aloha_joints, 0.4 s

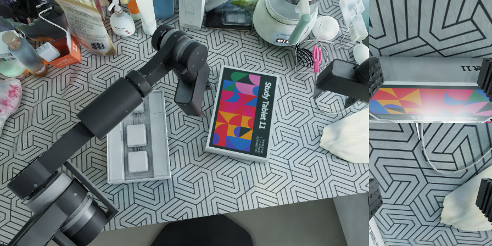R joints -71 83 103 -108 6 127 15, 490 -396 91, 4 3 -100, -44 -90 -4, 80. L joints -137 -113 146 -43 -44 78 -121, 554 -64 57, -13 -31 -94, 93 -37 -1, 80. Camera 248 46 840, 31 -5 -95, -17 -99 0
[-2.392, -1.978, 2.553, -0.751, -0.776, 1.370, -2.108, 1.00, -1.234, 1.447, 1.793, -1.886, 0.101, 2.208, 0.268, 1.00]

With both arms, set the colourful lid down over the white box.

[-2.392, -1.978, 2.553, -0.751, -0.776, 1.370, -2.108, 1.00, -1.266, 1.605, 1.837, -1.900, -0.027, 2.150, 0.652, 1.00]
